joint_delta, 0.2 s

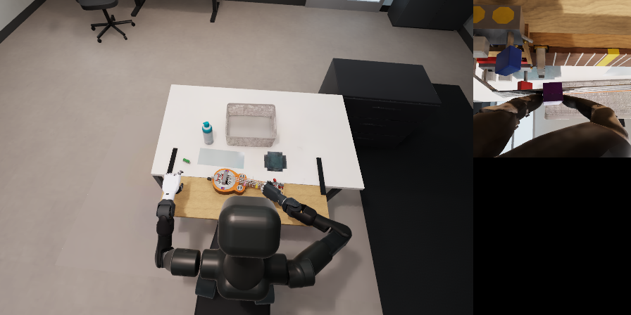R joints -43 -51 62 -16 -100 -4 6, 461 -128 102, 78 -3 -62, 5 100 2, 18, tips -16 97 166, -15 140 177, -33 104 137, -39 104 115, -53 104 115. L joints -8 30 18 -30 55 4 -35, 417 342 176, 51 -42 -75, 82 -2 57, 55, tips 41 99 150, 42 175 146, 50 116 106, 63 116 91, 86 113 82. Camera -88 29 1286, 52 3 -86, 8 -100 2

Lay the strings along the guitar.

R498502502502499497495482t500499500 L500500500500500500500503t500501500i500499500l500500500
